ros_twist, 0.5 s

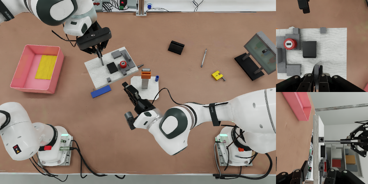R 194 87 339, 78 59 -18, 16 9 98, 41. L 323 204 408, -16 -8 -98, -45 89 0, 8. Camera -96 30 1036, 36 0 -93, 0 -100 0

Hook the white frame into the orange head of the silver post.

right_twist: {linear: {x: 0.063, y: 0.047, z: -0.031}, angular: {x: 0.12, y: -0.14, z: 0.02}}
right_gripper: {position: 0.041}
left_twist: {linear: {x: 0.000, y: 0.000, z: 0.000}, angular: {x: 0.00, y: 0.00, z: 0.00}}
left_gripper: {position: 0.000}
